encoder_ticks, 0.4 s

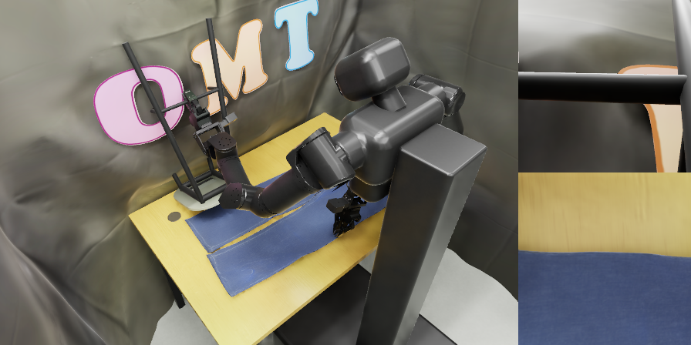R joints 3 -34 71 -124 16 63 25, 133 -7 27, 6 40 -92, 99 -10 2, 10. L joints -35 22 -32 -69 -56 18 42, 682 253 517, 71 0 71, 71 0 -71, 14. Camera -491 762 1208, 62 -42 -66, -61 -79 -7
2082,1656,2852,634,2225,2768,2333,10,1648,2304,1686,1264,1409,2257,2531,14

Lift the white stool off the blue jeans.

2135,1600,2890,591,2247,2745,2302,0,1648,2304,1686,1264,1409,2257,2531,0
